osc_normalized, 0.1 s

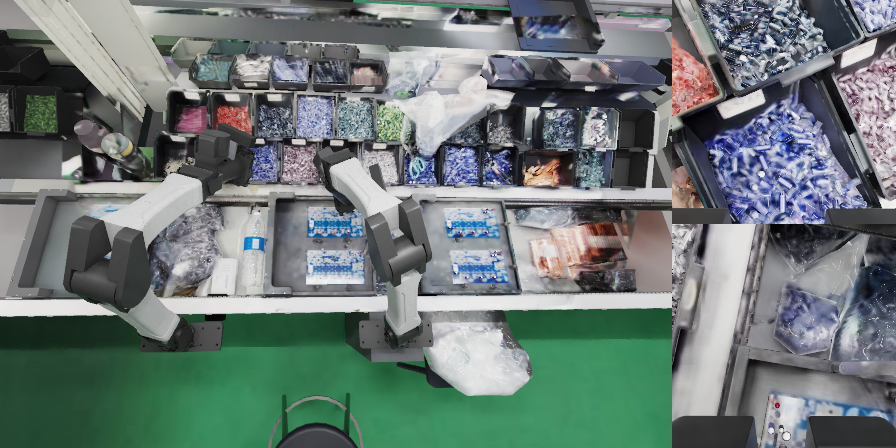R 349 -155 124, 4 -45 -89, -99 -16 4, 4. L 444 136 161, 62 -32 -72, -45 -89 0, 13. Camera 36 -67 956, 31 -6 -95, -1 -100 6

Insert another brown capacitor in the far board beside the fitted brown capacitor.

[0.004, 0.000, 0.001, 0.005, -0.005, 0.001, 0.36, 0.000, 0.000, 0.000, 0.000, 0.000, 0.000, 0.64]
